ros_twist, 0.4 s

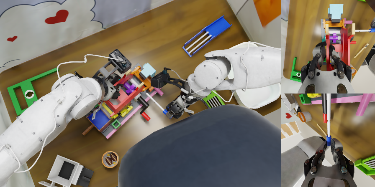R 252 -120 111, -17 56 -81, 27 -76 -59, 13. L 414 5 158, 17 -48 -86, -94 -33 0, 7. Camera 179 25 1030, 20 -9 -98, -42 -91 0

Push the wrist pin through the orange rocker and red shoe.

right_twist: {linear: {x: 0.013, y: 0.002, z: 0.001}, angular: {x: -0.01, y: -0.01, z: -0.01}}
right_gripper: {position: 0.000}
left_twist: {linear: {x: -0.003, y: 0.013, z: 0.018}, angular: {x: -0.22, y: -0.08, z: 0.00}}
left_gripper: {position: 0.000}
